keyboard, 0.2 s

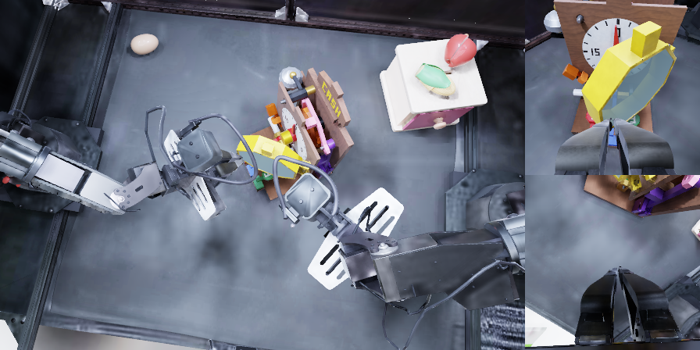R 120 556 46, -1 95 30, 67 -22 71, 0. L -53 578 163, 72 56 41, 49 0 -87, 0. Camera 718, -1 97 23, 100 1 0

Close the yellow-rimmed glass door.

L> d3 r1 w12
